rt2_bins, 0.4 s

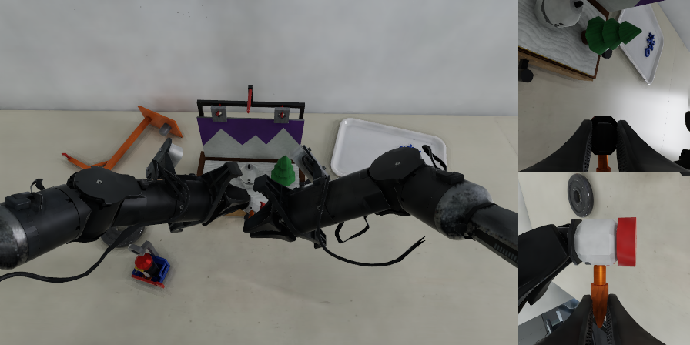R 311 -5 175, -2 80 -60, -14 -59 -79, 10. L 355 27 181, 42 -66 -62, 17 -62 77, 18. Camera 91 -20 628, 58 2 -81, 4 -100 0

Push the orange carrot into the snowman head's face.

0 134 128 127 128 128 128 248 128 128 128 128 128 128 224
